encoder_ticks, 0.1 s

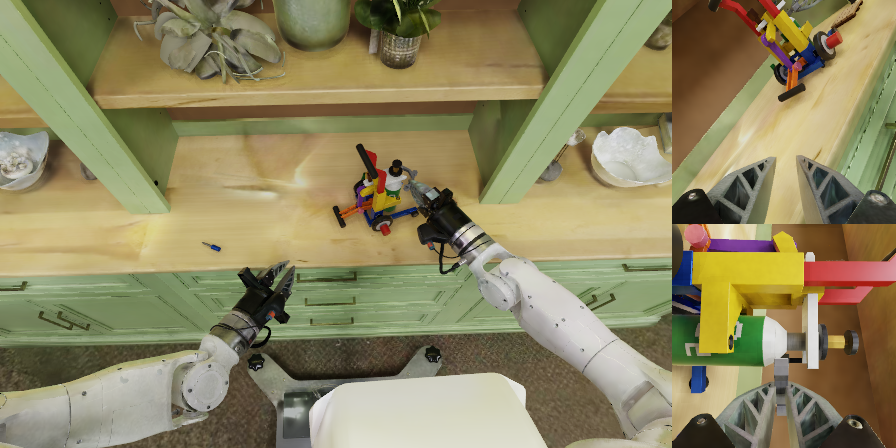R joints -74 -39 44 -85 -41 -6 -22, 587 -157 110, 85 53 0, 0 1 100, 8. L joints 19 -16 44 -118 -16 -6 43, 413 148 52, 83 -49 -26, -52 -51 -69, 15. Camera 85 53 809, 50 -2 -87, -5 -100 0
1209,1602,2551,1077,1577,1977,1798,8,2266,1865,2550,706,1871,1984,2542,15

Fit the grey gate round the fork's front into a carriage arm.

1206,1600,2548,1069,1573,1987,1801,0,2266,1865,2550,706,1871,1984,2542,15
